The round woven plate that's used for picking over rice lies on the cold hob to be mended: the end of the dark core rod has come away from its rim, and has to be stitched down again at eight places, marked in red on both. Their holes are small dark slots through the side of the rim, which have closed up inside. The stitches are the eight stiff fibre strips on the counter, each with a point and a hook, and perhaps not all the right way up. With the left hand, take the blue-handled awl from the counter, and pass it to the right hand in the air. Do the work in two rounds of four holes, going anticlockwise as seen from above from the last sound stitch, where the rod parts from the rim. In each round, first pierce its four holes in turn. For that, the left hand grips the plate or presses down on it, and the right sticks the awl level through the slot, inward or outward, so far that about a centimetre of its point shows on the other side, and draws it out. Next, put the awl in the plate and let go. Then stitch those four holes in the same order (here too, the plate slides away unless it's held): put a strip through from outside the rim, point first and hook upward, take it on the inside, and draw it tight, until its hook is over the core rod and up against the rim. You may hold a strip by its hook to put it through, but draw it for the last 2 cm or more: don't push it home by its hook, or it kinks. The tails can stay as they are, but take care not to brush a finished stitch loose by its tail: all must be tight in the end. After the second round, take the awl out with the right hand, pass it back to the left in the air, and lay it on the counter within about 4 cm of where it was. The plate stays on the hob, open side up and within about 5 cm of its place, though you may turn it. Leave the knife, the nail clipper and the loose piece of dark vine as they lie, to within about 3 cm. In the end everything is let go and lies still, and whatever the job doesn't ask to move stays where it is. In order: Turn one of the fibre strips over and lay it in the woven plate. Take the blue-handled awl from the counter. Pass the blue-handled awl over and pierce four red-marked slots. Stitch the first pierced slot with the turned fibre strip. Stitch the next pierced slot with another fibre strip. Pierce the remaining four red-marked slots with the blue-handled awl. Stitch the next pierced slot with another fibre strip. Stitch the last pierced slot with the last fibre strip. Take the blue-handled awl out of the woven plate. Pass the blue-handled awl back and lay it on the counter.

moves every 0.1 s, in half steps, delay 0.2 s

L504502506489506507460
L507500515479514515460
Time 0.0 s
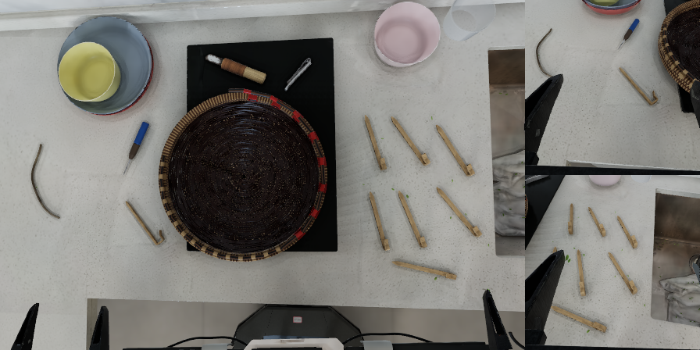C583 R575626219489534593599497513101 L412629208497535594600501503101

L509500521473518518460
L510500523473520516470
L510504525473520516483
L512506525473522516494
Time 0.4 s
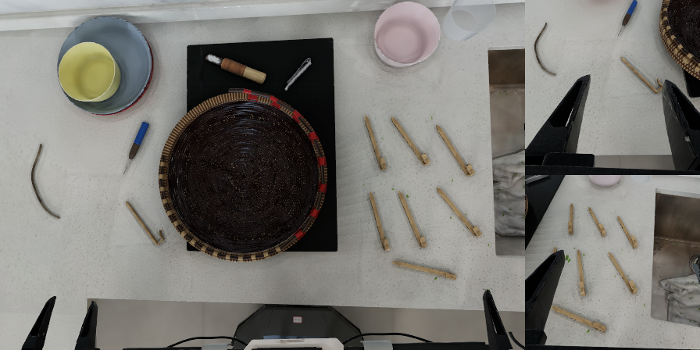C583 R575626219489534593599497513101 L413630211500550587599512493044

L512508527475522516500
L514510529475522514500
L514514529475524514500
L514518529475524514500
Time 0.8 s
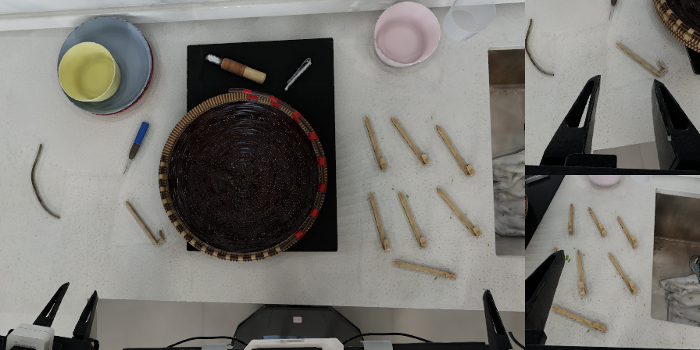C583 R575626219489534593599497513101 L416633216507567574594521472039

L510522529475522514500
L514524531475526514500
L516526531475526512500
L518530529475526510500
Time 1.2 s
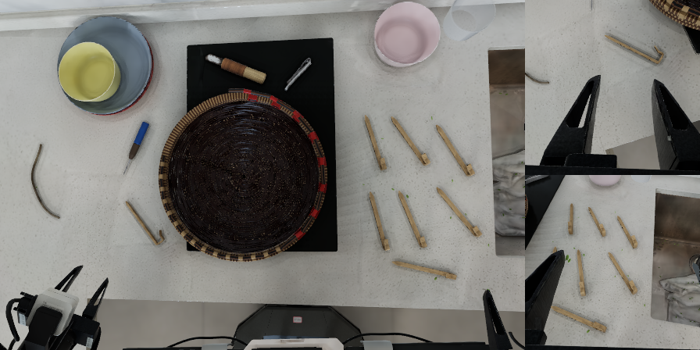C583 R575626219489534593599497513101 L418638221510578562587524456039

L520534527475528510500
L520536527475530510500
L522540526477530508500
L522544524477530508500
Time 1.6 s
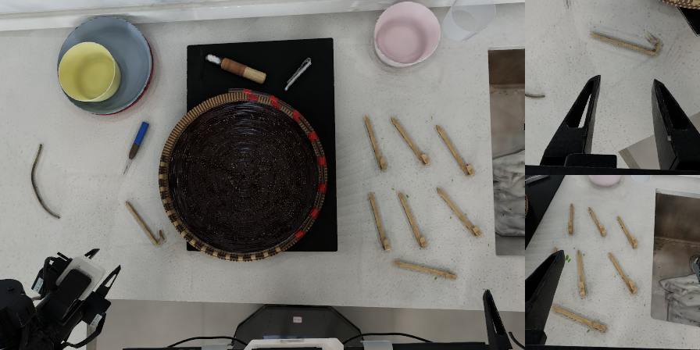C583 R575626219489534593599497513101 L421645226513589543573521435039

L523548520477532508500
L523550520478532506500
L523550516478528504500
L521544513480524505500
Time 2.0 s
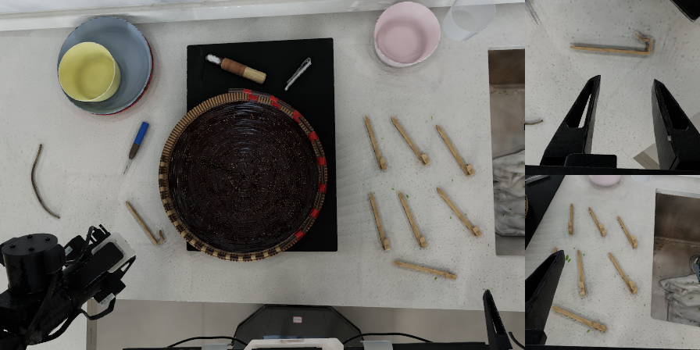C583 R575626219489534593599497513101 L424654228515595528559514420039

L519536509486520503500
L516528507490518501500
L514522507492514501500
L512518507494510500500
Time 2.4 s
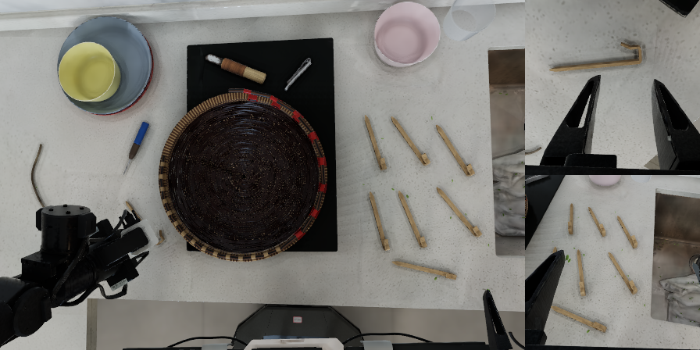C583 R575626219489534593599497513101 L427662229515598513546505411039

L512516505496510500500
L510514505496510500500
L510512507496510500500
L510512507496510500500
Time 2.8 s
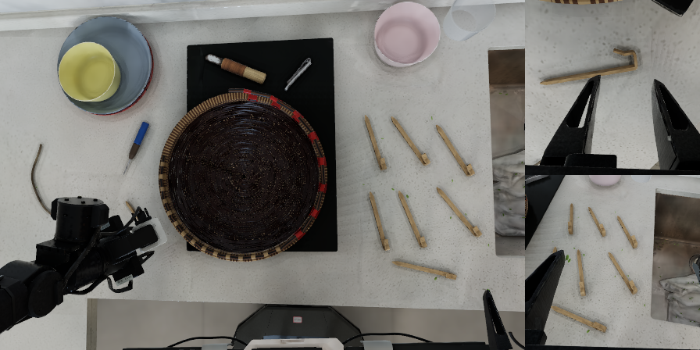C583 R575626219489534593599497513101 L428665229515598508542501409039

L510510505496508500500
L508506505
L506500504
L506498504
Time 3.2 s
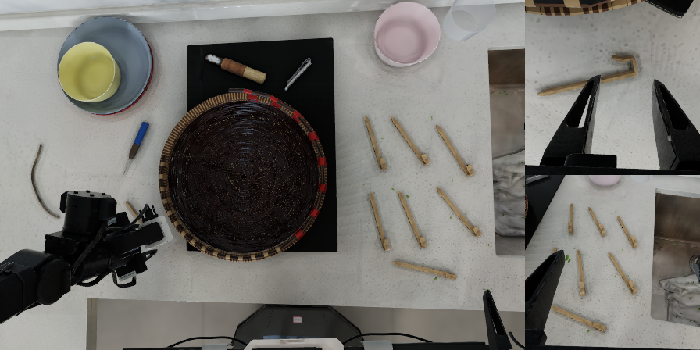C583 R575626219489534593599497513101 L428667230515599505538499408039

L506498506
L506498506
L504498504
hold
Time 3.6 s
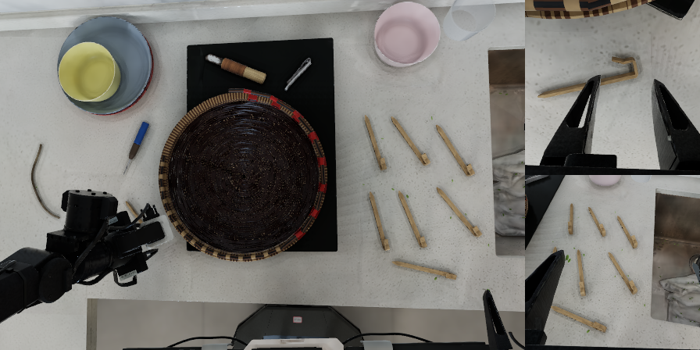C583 R575626219489534593599497513101 L429667230516599505538499407039

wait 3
L502528498
L502554498
L501556492
L499542490
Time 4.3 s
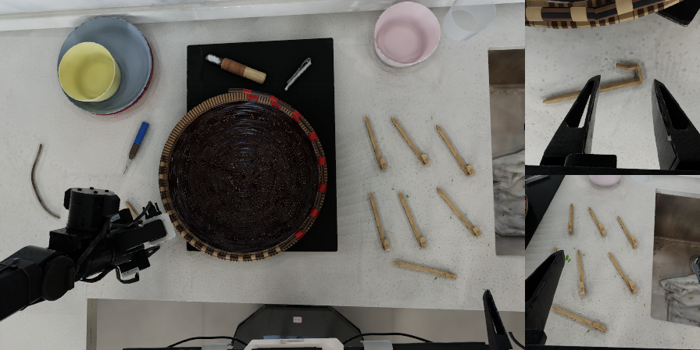C583 R575626219489534593599497513101 L430671231516598507537500407039

L498524496
L498512498
L496508496
L496506498
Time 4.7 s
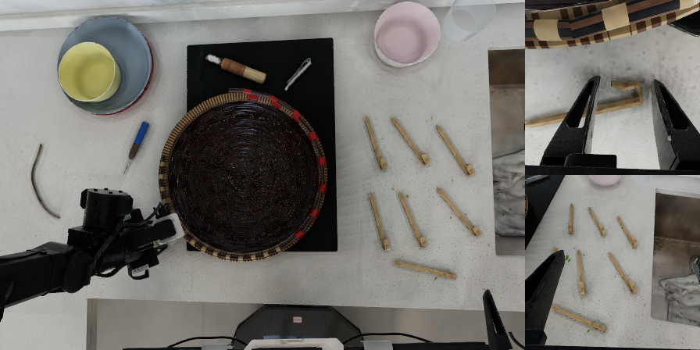C583 R575626219489534593599497513101 L430677230516599505537499407039

L498504498500500500495
L498504496500500500495
L498504496500500500495
L498504494498500500495
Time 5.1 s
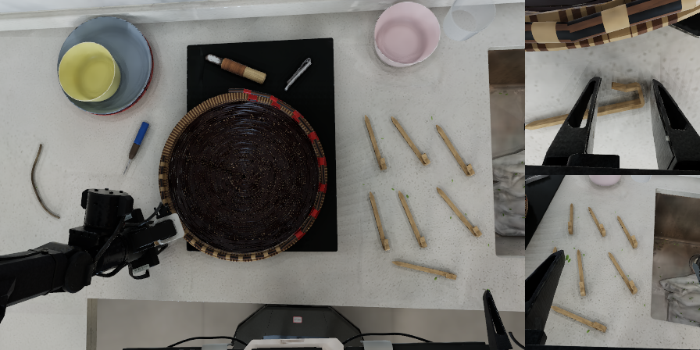C583 R575626219489534593599497513101 L430677231516598506536500407035

L498504494498500502495
L496504496498500502495
L498504496498500500495
L498504496498500500495
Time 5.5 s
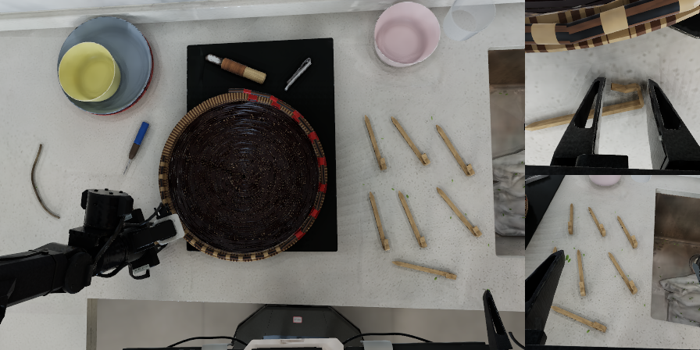C583 R575626219489534593599497513101 L430677231517598506536500407028

L498504496498500502495
L496504496498500502495
L498504496498500500495
L498502496498500500495
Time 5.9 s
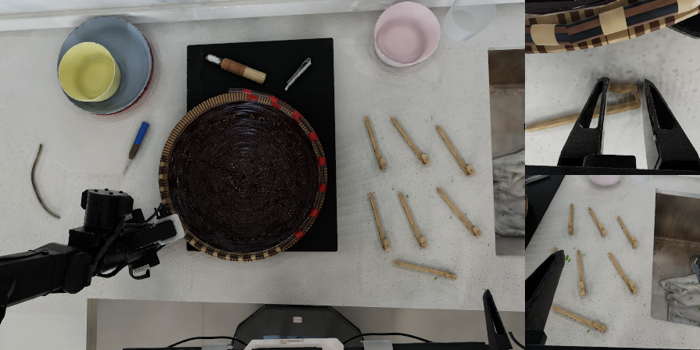C583 R575626219489534593599497513101 L430677231517598506536500407024

L498504496498500502495
L496492496498498502508
L498478496
L498466498
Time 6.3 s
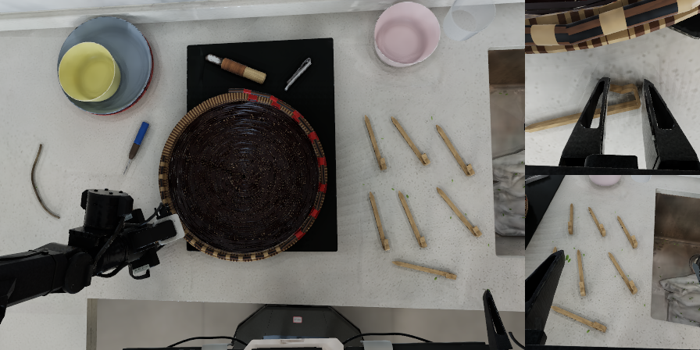C583 R575626219489534593599497513101 L430677230517598505536498407023

L501460508
L501462514510504495500
L499468512513508491500
L495476510517512481500
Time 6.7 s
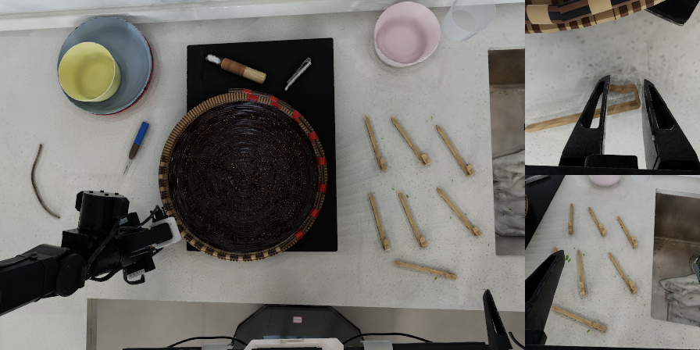C583 R575626219489534593599497513101 L430672229517598504535498406023

L491484507520514475500
L486488505520514473500
L486488505520516471500
L483490507518514471500
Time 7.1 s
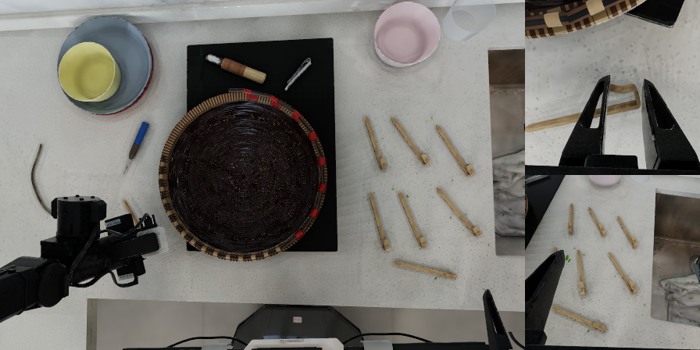C583 R575626219489534593599497513101 L430669229535593511523503403023

L483492507516514473500
L482494505514514473500
L481494507512514471500
L481496511510514471500
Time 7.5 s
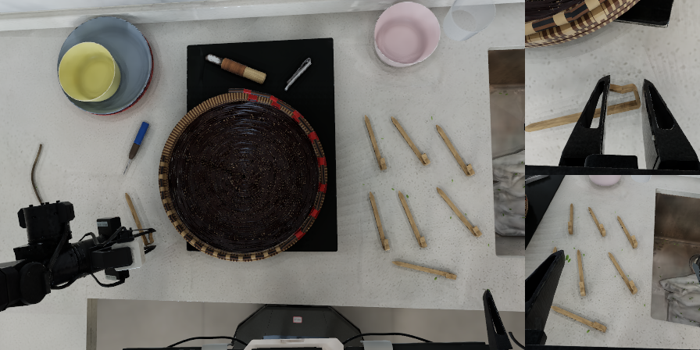C583 R575626219489534593599497513101 L429667230557581515510511401023

L481496511510514471500
L481496511508516470500
L481496511506516470500
L483510513504510476500
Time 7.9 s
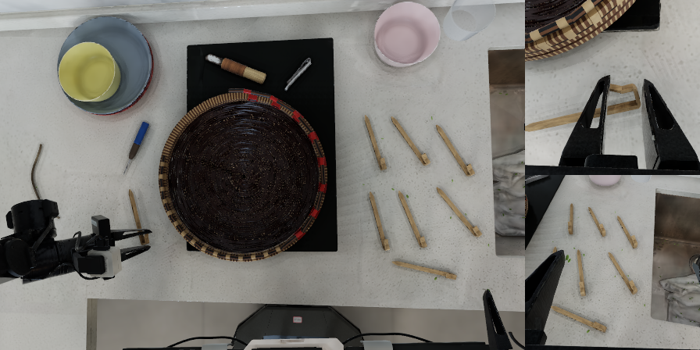C583 R575626219489534593599497513101 L427666230575565512500518402023

L485524511501506482500
L489532509503508486500
L491536509501506488500
L493522508500502494514
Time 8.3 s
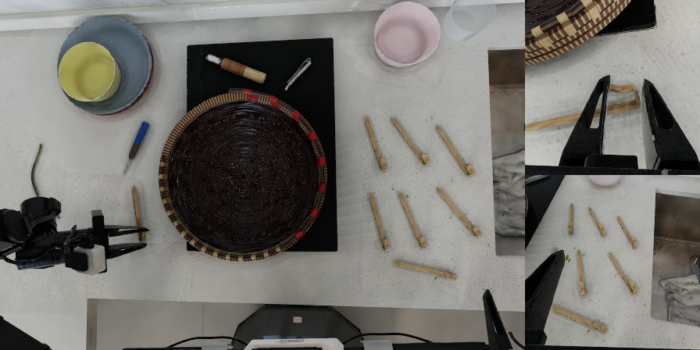C583 R575626219489534593599497513101 L425670231585553507495521402023

L496506506500500498514
L495496508504500502509
L495496508
L496496506
